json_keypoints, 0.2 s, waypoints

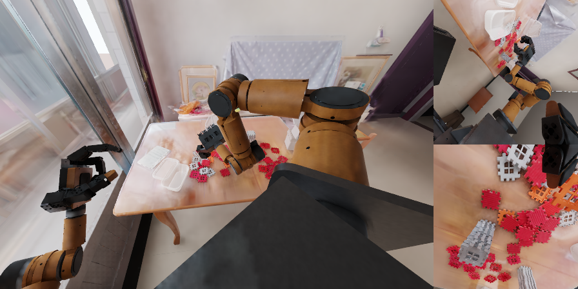R 604 -390 86, 4 -19 -98, -69 71 -16, 51, tips -94 -72 150, -112 -133 149, -79 -142 149, -38 -91 41, -19 -109 34. L 523 40 329, -39 -92 2, 92 -39 10, 69, tips -94 70 152, -117 143 154, -92 160 151, -37 91 42, -18 109 35. Base. Head -38 42. Camera 79 -39 686, 59 -46 -66, -61 -79 0
{"right": {"points": [598.8, -367.4, 203.8, 628.0, -414.8, 91.8, 579.2, -364.8, 80.3], "thumb": [-94.0, -72.2, 150.4], "index": [-111.9, -133.5, 148.9], "middle": [-79.4, -142.1, 148.8], "ring": [-37.8, -90.5, 41.3], "little": [-19.1, -108.9, 34.2]}, "left": {"points": [569.6, 150.7, 326.2, 563.9, 23.0, 333.1, 482.1, 57.3, 324.5], "thumb": [-93.5, 70.3, 152.1], "index": [-117.3, 142.9, 154.0], "middle": [-91.9, 160.1, 151.1], "ring": [-37.4, 90.8, 41.6], "little": [-18.4, 109.1, 35.0]}, "base": [0.0, 0.0, 0.000], "head": [-0.663, 0.733]}

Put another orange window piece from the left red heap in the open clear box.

{"right": {"points": [598.6, -367.4, 209.7, 627.3, -414.4, 97.5, 579.4, -365.3, 86.2], "thumb": [-94.2, -71.5, 151.1], "index": [-112.0, -133.6, 148.9], "ring": [-37.7, -90.7, 42.1], "little": [-19.0, -108.9, 34.4]}, "left": {"points": [569.6, 150.6, 326.0, 563.3, 23.1, 332.9, 482.5, 57.0, 324.4], "thumb": [-93.3, 70.4, 152.0], "index": [-117.6, 143.2, 154.0], "middle": [-92.0, 160.2, 151.0], "ring": [-37.3, 90.9, 41.8], "little": [-18.4, 109.2, 35.2]}, "base": [-0.1, 0.0, 0.001], "head": [-0.661, 0.733]}
